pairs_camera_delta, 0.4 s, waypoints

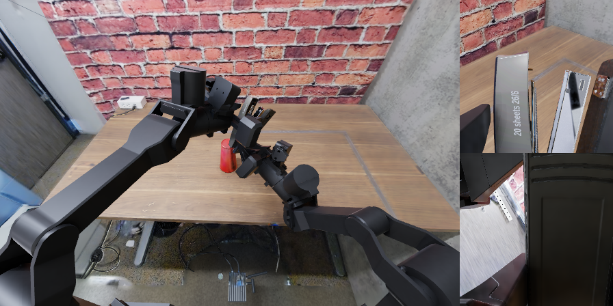R 37 -33 533, -63 -73 26, 53 -16 83, 30. L 44 -102 488, 73 -26 64, 65 57 -51, 72. Camera 637, -1 -69 -73

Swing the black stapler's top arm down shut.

R: position x=-2 y=+1 z=-1 rotation rx=+0.4 ry=-0.6 rz=-1.1 grip=-30 | L: position x=+8 y=+1 z=+7 rotation rx=-0.6 ry=+0.0 rz=+0.1 grip=+1
